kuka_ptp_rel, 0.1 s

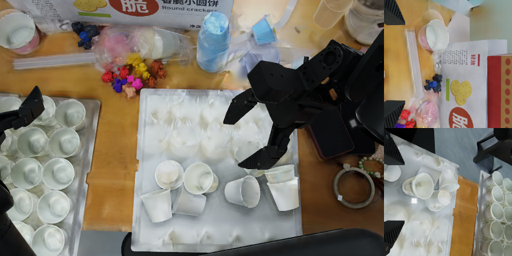R joints -27 -53 33 -143 -21 70 70, 271 -69 153, -22 57 -79, 97 8 -22, 86. L joints 1 10 23 -132 -26 67 -62, 476 344 135, 77 -23 -60, -27 -96 2, 108. Camera 159 34 798, 24 -4 -97, -18 -98 0

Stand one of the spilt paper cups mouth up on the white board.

R: PTP_REL {A1 -2.08, A2 0.96, A3 2.41, A4 0.93, A5 0.61, A6 -0.09, A7 1.03}
